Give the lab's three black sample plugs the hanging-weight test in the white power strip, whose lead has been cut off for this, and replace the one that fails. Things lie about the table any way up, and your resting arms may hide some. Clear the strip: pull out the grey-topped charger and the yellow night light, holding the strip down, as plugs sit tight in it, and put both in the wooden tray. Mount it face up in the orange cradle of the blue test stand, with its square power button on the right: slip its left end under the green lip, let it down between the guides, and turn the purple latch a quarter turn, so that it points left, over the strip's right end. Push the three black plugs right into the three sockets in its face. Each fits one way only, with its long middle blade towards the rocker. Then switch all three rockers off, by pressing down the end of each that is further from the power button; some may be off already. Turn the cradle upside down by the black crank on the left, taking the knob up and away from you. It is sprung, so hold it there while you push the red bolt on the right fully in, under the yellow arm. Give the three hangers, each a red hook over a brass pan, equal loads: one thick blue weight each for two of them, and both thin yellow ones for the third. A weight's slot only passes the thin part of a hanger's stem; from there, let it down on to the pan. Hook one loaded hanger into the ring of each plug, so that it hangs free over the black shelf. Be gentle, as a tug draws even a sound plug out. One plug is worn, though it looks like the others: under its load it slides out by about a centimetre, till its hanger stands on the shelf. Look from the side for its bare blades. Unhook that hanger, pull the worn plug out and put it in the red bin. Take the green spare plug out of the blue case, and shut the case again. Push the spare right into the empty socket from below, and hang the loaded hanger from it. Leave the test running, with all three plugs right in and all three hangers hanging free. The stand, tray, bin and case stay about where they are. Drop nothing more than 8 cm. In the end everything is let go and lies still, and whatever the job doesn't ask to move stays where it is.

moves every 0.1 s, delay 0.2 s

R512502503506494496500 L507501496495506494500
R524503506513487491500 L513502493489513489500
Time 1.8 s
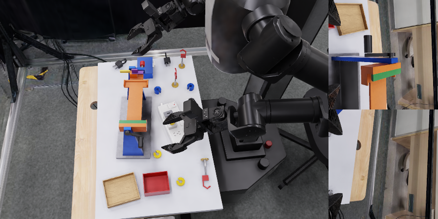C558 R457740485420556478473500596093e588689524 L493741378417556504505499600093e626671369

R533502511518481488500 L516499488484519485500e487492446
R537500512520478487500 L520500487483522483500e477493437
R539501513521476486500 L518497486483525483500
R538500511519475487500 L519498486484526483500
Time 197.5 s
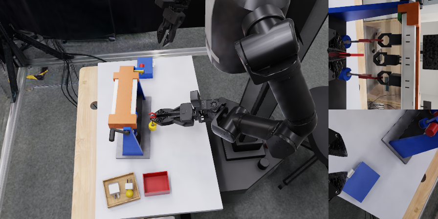C558 R495747499462587467434500575025e537622571 L488760406403524507507499600007e597693359

L520527481498505499494
L508520493
L502515499
L499509502
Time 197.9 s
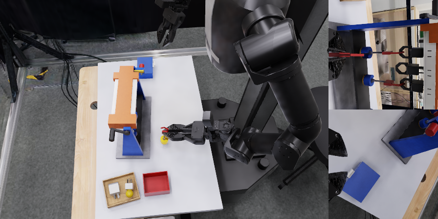C558 R495747499462587467434500575025e537622571 L497769397404525515515500599007e597691354

L499507502
L499503502501500500514
L499501503501500500514
L500500502500500500512
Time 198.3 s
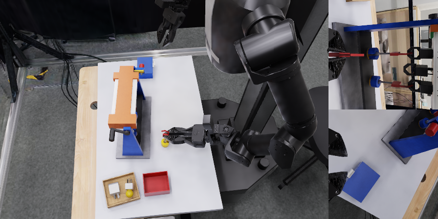C558 R495747499462587467434500575025e537622571 L498773397404525515515500599007e596693357

L500500502500501500505
hold
hold
hold
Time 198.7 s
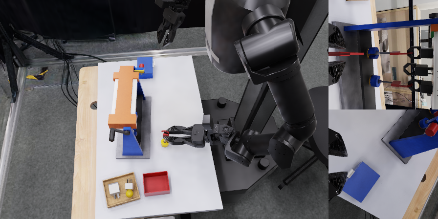C558 R495747499462587467434500575025e537622571 L498773397404525515516500599019e596693357

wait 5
L512497498
L524493496
L537487500500499500500
L541481505
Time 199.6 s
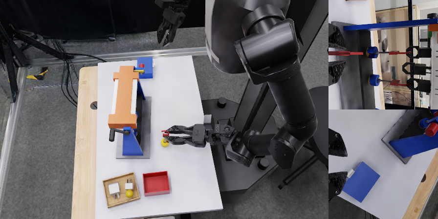C558 R495747499462587467434500575025e537622571 L500772397404525516516500599019e597692356

L527469518501496501506
L512460527500494503506
L479458527501494505508
L456466519502494504505
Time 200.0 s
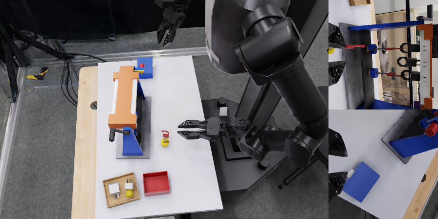C558 R495747499462587467434500575025e537622571 L512763401404524512513501599022e605686355

L440470510502494505505e494512517
L437472509501494505500e489516521
L441477505501494504500
L445478505501495504500
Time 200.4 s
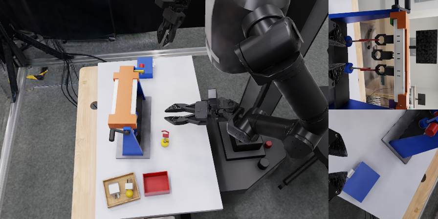C558 R495747499462587467434500575025e537622571 L496751409402519506506500600028e606688359

L459485503500497503500
L469488503501498503500
L484495500
L494498499
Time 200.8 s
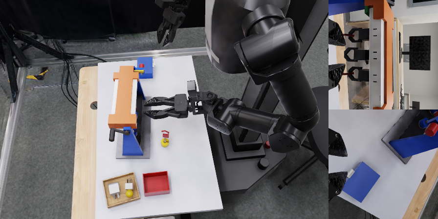C558 R495747499462587467434500575025e537622571 L476744411401514501501500600029e599694365

hold
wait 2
L493500499
L486499500
L482496500
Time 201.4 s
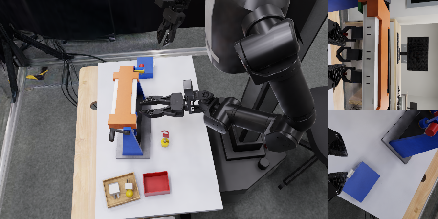C558 R495747499462587467434500575025e537622571 L474743411401514500500499600029e598695366

L482495499
L483495499
L484495500
L490496500500499501480
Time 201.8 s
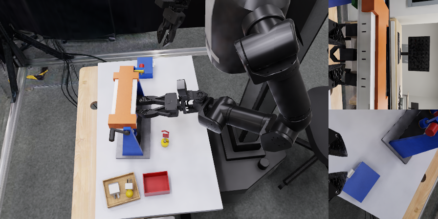C558 R495747499462587467434500575025e537622571 L468743411401514500500500600029e595696367

L496497500500499501480e495501497
L499499500500500500485e497500496
L500499500500501500489
L500499500500500500489
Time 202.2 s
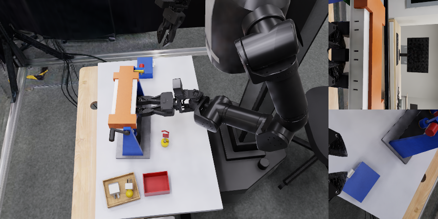C558 R495747499462587467434500575025e537622571 L465742411401514499499500600022e592698367

L500499500500500500489
L499505499
L499511499
L503515500
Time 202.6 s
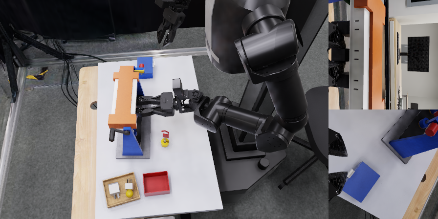C558 R495747499462587467434500575025e537622571 L465742411401514500500499600022e592698367

L507514500
L520509501
L527505501
L528504502e511494492
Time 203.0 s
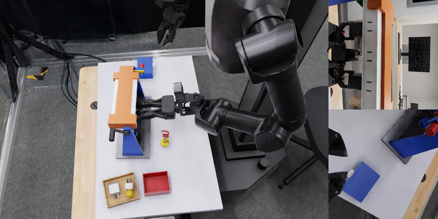C558 R495747499462587467434500575025e537622571 L468747411401513500500500600022e592698367

L516502501e504497493
L513501501
L514501501
L515502501
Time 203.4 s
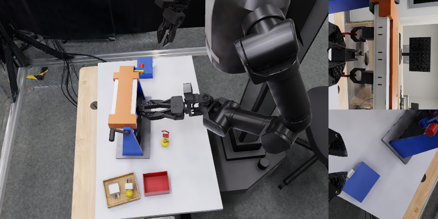C558 R495747499462587467434500575025e537622571 L475748411401514500500500600022e595696365

L512502501
L510501500
L509501500
L509501500
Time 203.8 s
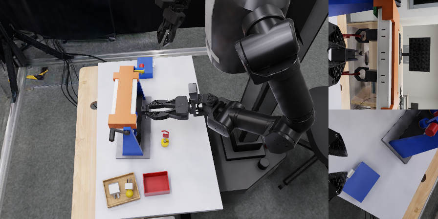C558 R495747499462587467434500575025e537622571 L479748411401514500500499600022e597695365

L509501501
L508501501
L505501500
L502501500
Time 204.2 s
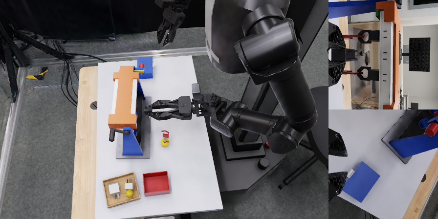C558 R495747499462587467434500575025e537622571 L482749411401514500500499600022e599694365

hold
hold
hold
hold
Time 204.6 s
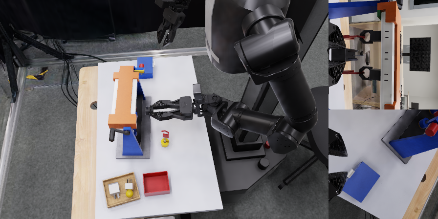C558 R495747499462587467434500575025e537622571 L483749411401514500500500600022e600693363

L503507473500498489490
L506515446501497478490
L507511431501497474490
L506509433501497474490
L505507434501498475490e498467453
L504508433501498476490e491470458
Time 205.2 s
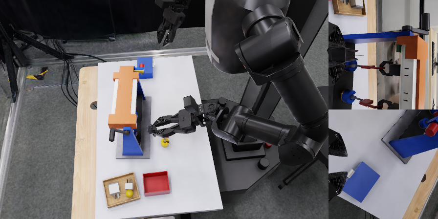C558 R495747499462587467434500575025e537622571 L487757391411545496495498600022e603684348

L502508430500497476490
L501508429499497475490
L498516440499498481490
L494526450499498486490
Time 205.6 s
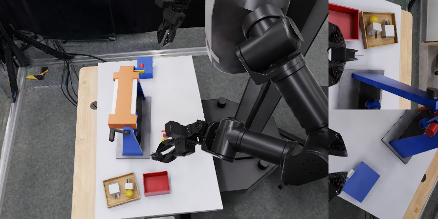C558 R495747499462587467434500575025e537622571 L492765366436577496490497599022e598673332

L500541473499499491490
L496542489
L502536503
L502525504e500515513
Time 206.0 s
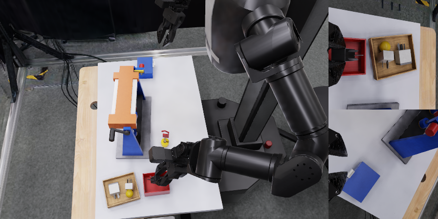C558 R495747499462587467434500575025e537622571 L490776349450586493488501599022e589673327

L499510501501499500514e501508508
L500503502501499500508
L500500500500500500506
hold
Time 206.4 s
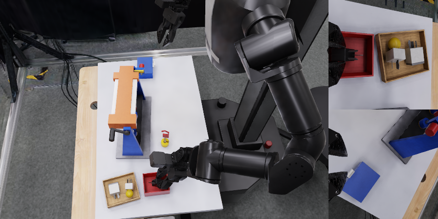C558 R495747499462587467434500575025e537622571 L491785350450587494488500599025e588679331

hold
hold
hold
hold
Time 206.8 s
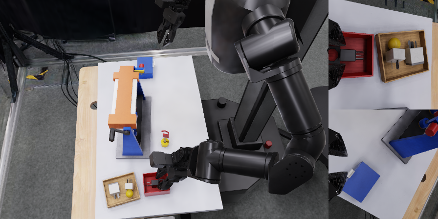C558 R495747499462587467434500575025e537624571 L491785350450587494488500599029e589678331

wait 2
R499514501498507506496 L500481501
R499527501495513512500 L500462501
R508544501493519515490 L497451499
R508550502492523518492 L497451498
R511554501491524518488 L498470499
R510555502492523518492 L498489499
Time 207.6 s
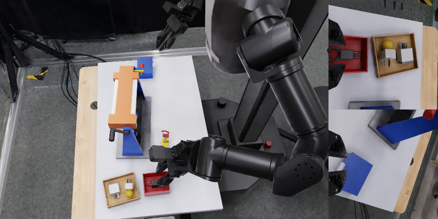C558 R492759499434570472456494589017e548647568 L492769350451587494487500599029e590672327

R507550502493521517492
R506546502494520515500
R503535504496515512492
R502527503498511509495
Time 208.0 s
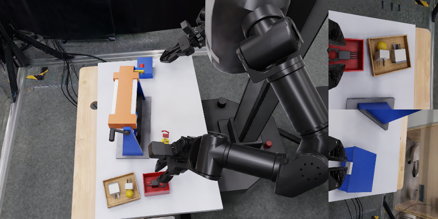C558 R493776499415550486482497598006e564676554 L491766350450587494488500599029e591669325

R498513503499506505500
R498505500
R497500501
R498500500
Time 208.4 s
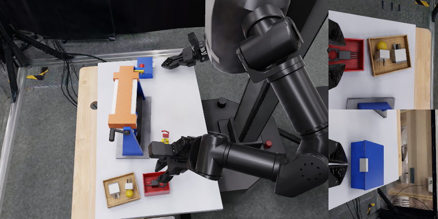C558 R495785500409541496495500600000e571690537 L491766350450587494488500599029e591669325

hold
R498499499
R498499499
R498499499
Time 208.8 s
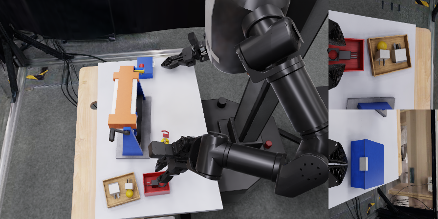C558 R494785500409541496495500600000e571690537 L491766350450587494488500599029e591669325

hold
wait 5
R491503500
R483505500
R477506500
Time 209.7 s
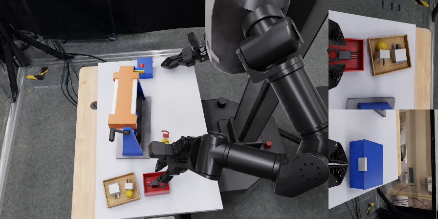C558 R494785500409541496496500600000e570690537 L491766350450587494488500599029e591669325

R477506499
R486495499
R495484500
R498475501
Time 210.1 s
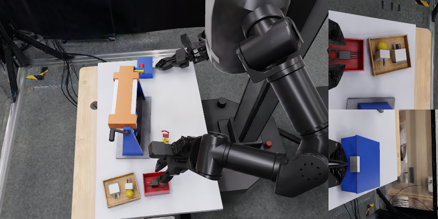C558 R486786499409541496496500600000e567692536 L491766350450587494488500599029e591669325

R497471500
R489469498
R484469498
R478471499
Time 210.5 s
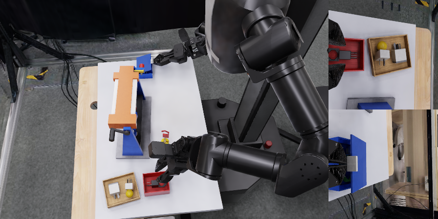C558 R483777500409541497496500600000e566686544 L491766350450587494488500599029e591669325

R474474500e493487514
R469479499e492492509
R468484500
R468491500
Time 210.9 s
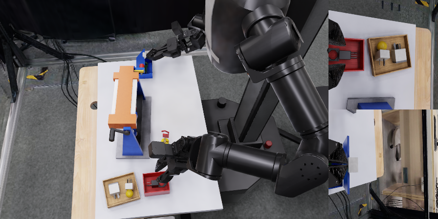C558 R474767499409541496496500600000e562681551 L491766350450587494488500599029e591669325

R468495500
R475499499
R481501499
R502498500501500500514
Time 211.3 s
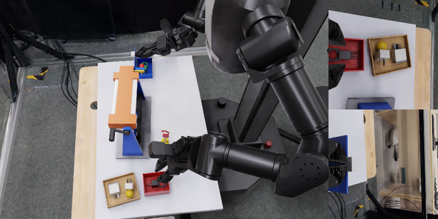C558 R462764499409541496496500600000e558680552 L491766350450587494488500599029e591669325

R520494502501499500505
R527499501507489493506
R526506502514480486500
R514504503517475485508
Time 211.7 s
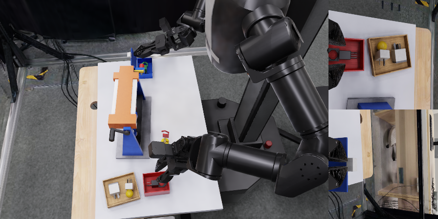C558 R466764498411544493490497599004e556676555 L491766350450587494488500599029e591669325

R508504501517473484507e476456525
R505504502518473484511
R502502503518474485508
R501501502517474486512
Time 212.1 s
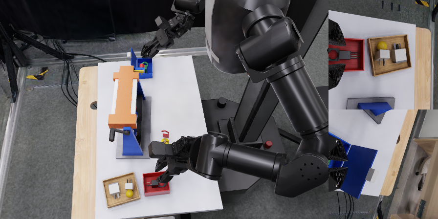C558 R472767499428566478456481588011e549662565 L491766350450587494488500599029e591669325

R500501502517473486509
R500502502517473485512
R498502501517474486508
R499502498517474486512
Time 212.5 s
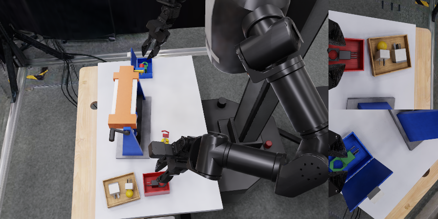C558 R476771501456586475422477558023e540655567 L491766350450587494488500599029e591669325

R501504498517474485508
R500504498515476486511
R500505499514478488507
R501504502512483491507
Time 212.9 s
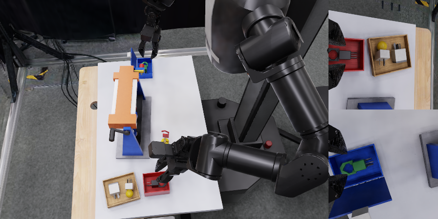C558 R478773502485598487403488519035e530661561 L491766350450587494488500599029e591669325

R501503502509487493500
R501502503505494496500
R499502502
R500501502
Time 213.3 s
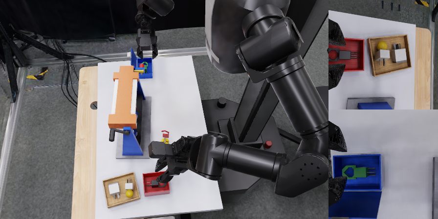C558 R478774502500600499400499496042e520664555 L491766350450587494488500599029e591669325

R501501502
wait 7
R494502496490500500493
R489504492480499499493
R486503502483501500490
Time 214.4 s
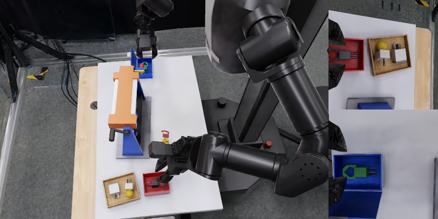C558 R478774500500600497400500495042e520664555 L491766350450587494488500599029e591669325

R489502503488502500493
R495501499493501500500
R497501503
hold
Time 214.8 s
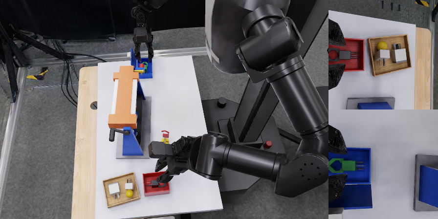C558 R474775499501597475400500495032e524660559 L491766350450587494488500599029e591669325

hold
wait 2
R499507499
R500515498
R501519496
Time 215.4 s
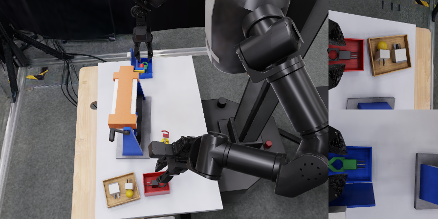C558 R474776499501597474400500495032e524660559 L491766350450587494488500599029e591669325

R502519496
R501517497
R502517497
R501510498500500499477
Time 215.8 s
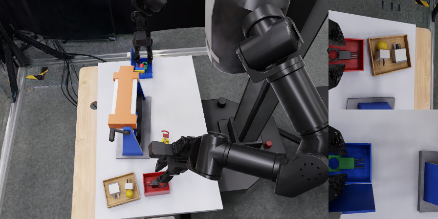C558 R474782498501597474400499495032e523664557 L491766350450587494488500599029e591669325

R502504498500500499477
R501500499500499500483
R500500498500499500488
R500500498500500500488
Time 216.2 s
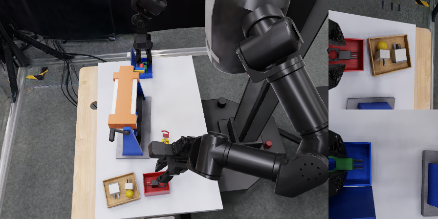C558 R474786498501597474400500495022e523666556 L491766350450587494488500599029e591669325

R500500498500500500488
R500485498
R500470498
R497461498
